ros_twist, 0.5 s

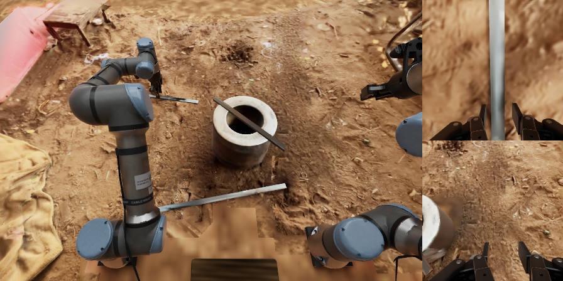R 382 -457 430, 48 -1 -88, 0 -100 2, 44. L 785 349 30, -4 1 -100, 98 -17 -4, 40. Camera -91 35 941, 52 1 -85, 0 -100 -1

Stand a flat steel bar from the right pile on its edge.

right_twist: {linear: {x: 0.000, y: 0.000, z: 0.000}, angular: {x: 0.00, y: 0.00, z: 0.00}}
right_gripper: {position: 0.044}
left_twist: {linear: {x: 0.000, y: 0.000, z: -0.008}, angular: {x: 0.00, y: 0.00, z: 0.00}}
left_gripper: {position: 0.037}
